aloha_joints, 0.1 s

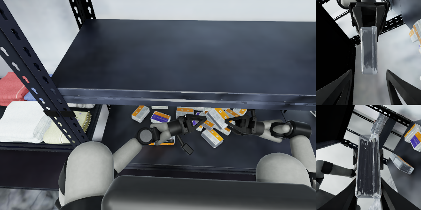R joints 9 42 18 -107 49 70 -91, 384 -196 178, 11 99 13, 43 7 -90, 29. L joints 1 31 -35 -118 -101 -27 17, 384 -100 186, 32 -94 8, 44 7 -90, 51. Camera -33 41 783, 63 4 -78, 5 -100 -1
[0.024, 0.544, -0.602, -2.056, -1.758, -0.469, 0.305, 0.56, 0.151, 0.736, 0.312, -1.870, 0.847, 1.222, -1.590, 0.33]

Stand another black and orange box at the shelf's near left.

[0.024, 0.544, -0.602, -2.056, -1.758, -0.469, 0.305, 0.58, 0.147, 0.737, 0.315, -1.875, 0.849, 1.225, -1.583, 0.00]
